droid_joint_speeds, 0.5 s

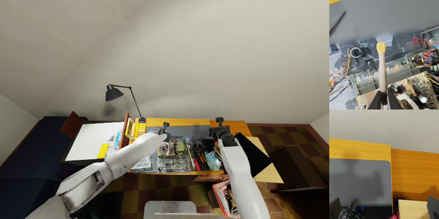R joints 6 -10 -1 96 1 -40 0, 590 -314 229, 77 -13 -63, 0 -98 19, 89. L joints 27 28 -61 -80 73 41 -36, 570 60 125, 39 -13 -91, -30 -96 1, 7. Torso joints -65. Base. Camera 159 60 966, 63 0 -77, 1 -100 0

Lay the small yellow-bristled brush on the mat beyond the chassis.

[0.00, 0.00, 0.00, 0.00, 0.00, 0.00, 0.00, 0.01, 0.23, -0.22, -0.21, 0.50, -0.08, -0.14, 0.30, 1.00, 0.000, 0.000, 0.000, 0.000]
